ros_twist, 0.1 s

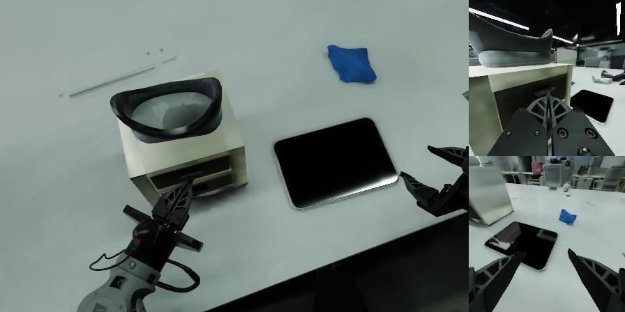R 406 -401 97, 81 27 -53, 32 -95 0, 81. L 498 18 154, 70 -71 -6, -71 -71 0, 0. Camera 214 -12 875, 38 -8 -92, -32 -94 -5

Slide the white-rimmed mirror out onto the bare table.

right_twist: {linear: {x: -0.003, y: -0.006, z: 0.009}, angular: {x: 0.00, y: 0.00, z: 0.00}}
right_gripper: {position: 0.082}
left_twist: {linear: {x: -0.001, y: 0.001, z: -0.006}, angular: {x: 0.00, y: 0.00, z: 0.00}}
left_gripper: {position: 0.000}
